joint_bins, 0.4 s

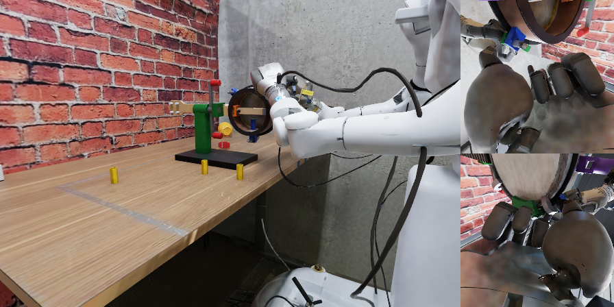R joints -73 -31 -8 -104 -58 52 -38, 364 -22 252, 40 86 -30, -56 -3 -83, 15, tips -61 -150 226, -58 -171 225, -30 -140 134, -6 -137 139, 10 -146 127. L joints 82 23 4 -114 58 -45 37, 356 24 270, 40 -87 -31, 67 5 74, 69, tips -70 131 220, -69 215 219, -28 153 120, -7 157 116, 12 161 110. Camera 28 820 242, 52 -83 -22, -85 -53 0

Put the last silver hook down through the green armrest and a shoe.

128 127 128 128 128 128 127 62 127 130 129 127 125 129 128 128 128 128 128 128 128 128 128 128 128 128 128 128 128 128 193 128 128 128 128 128 128 128 128 128 128 128 128 128 128 128
